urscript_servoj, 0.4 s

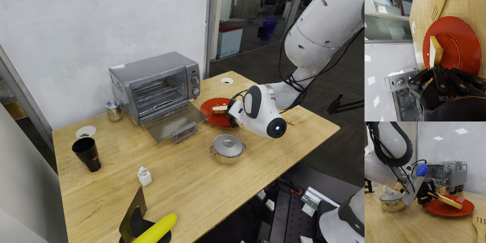R joints -5 19 -20 -140 -157 140 87, 501 -304 58, 63 -62 -47, -33 34 -88, 10. Camera 324 431 615, 39 -65 -65, -86 -51 0
servoj([-0.0949, 0.3295, -0.3498, -2.4377, -2.7408, 2.4459, 1.5148])
rq_move(227)

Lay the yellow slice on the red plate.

servoj([-0.1065, 0.3417, -0.3526, -2.3949, -2.7364, 2.5283, 1.4941])
rq_move(167)
